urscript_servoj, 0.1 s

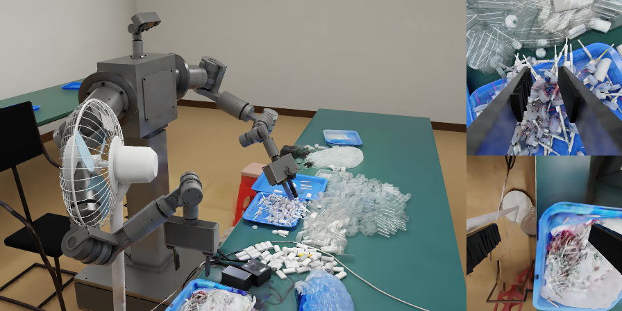R joints 126 -37 -100 -99 53 127 -63, 407 -532 83, 0 -1 -100, 100 3 0, 96. L joints 22 79 2 -78 -40 77 -71, 589 82 93, 50 -15 -86, -33 -95 -3, 27. Camera 936 -1617 900, -32 88 -34, 94 34 0
servoj([2.1996, -0.6527, -1.7476, -1.7291, 0.9204, 2.2135, -1.0996]) # right
rq_move(0) # right
servoj([0.3839, 1.3732, 0.0335, -1.3625, -0.6917, 1.3481, -1.2410]) # left
rq_move(184) # left

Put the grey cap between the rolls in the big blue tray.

rq_move(1) # right
servoj([0.4085, 1.5684, 0.1017, -1.1446, -0.6210, 1.3383, -1.3745]) # left
rq_move(188) # left
